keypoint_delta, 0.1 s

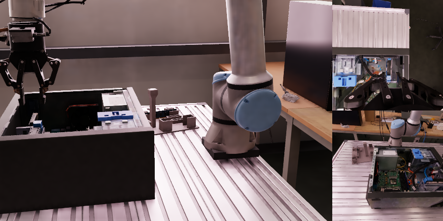R -312 249 945, -1 100 -1, -98 -1 -18, 40. Camera 486, 0 28 96, 100 0 0

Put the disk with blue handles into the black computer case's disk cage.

R500484500495499499504499501
